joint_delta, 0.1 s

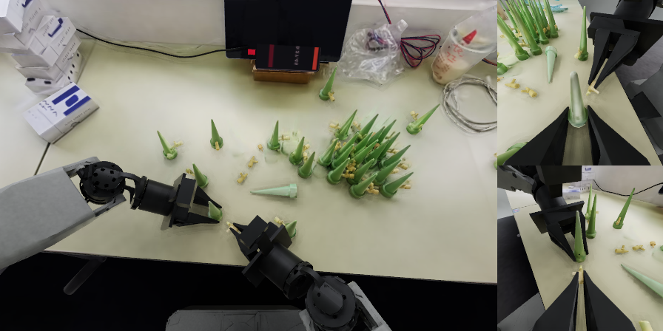R joints 26 -18 21 110 4 -13 22, 360 -9 29, 60 67 -43, 74 -68 -1, 8. L joints 21 46 -61 -92 19 -5 49, 397 37 15, -14 -85 -50, -99 17 -1, 28. Camera 263 -30 530, 43 -1 -91, -1 -100 0

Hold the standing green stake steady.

R488501506497502497504492 L500500500500500500500472
